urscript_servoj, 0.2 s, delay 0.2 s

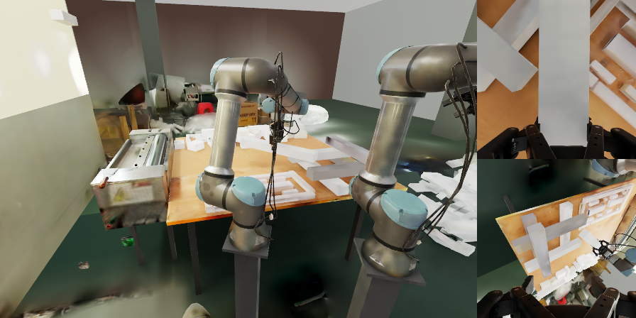R joints 16 -89 79 -44 -50 -98, 393 -494 432, 50 61 -61, -35 79 51, 87. L joints 73 -71 94 -113 -90 -84, 612 181 148, 1 0 -100, -92 40 -1, 61. Camera -648 123 597, 90 21 -39, 22 -98 -1
servoj([0.2801, -1.5466, 1.3750, -0.7684, -0.8665, -1.7164]) # right
rq_move(0) # right
servoj([1.2674, -1.2453, 1.6470, -1.9796, -1.5705, -1.4661]) # left
rq_move(78) # left

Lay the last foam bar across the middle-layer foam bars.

servoj([1.0105, -1.1376, 1.4914, -1.9208, -1.5705, -1.2143]) # left
rq_move(195) # left
